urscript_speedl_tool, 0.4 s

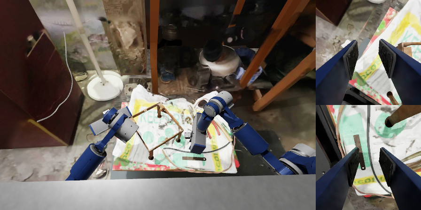R 166 714 300, -3 100 1, 21 -1 98, 32. L -224 628 372, -27 86 42, 83 -1 56, 32. Base. Camera 831, 0 79 61, 100 1 0

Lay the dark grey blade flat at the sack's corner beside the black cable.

speedl(in_tool([-0.069, -0.077, 0.144, 0.05, -0.06, -0.35]), a=5) # right
rq_move(160) # right
speedl(in_tool([0.000, 0.000, 0.000, 0.00, 0.00, 0.00]), a=5) # left
rq_move(161) # left
set_base([0.000, 0.000, 0.000])
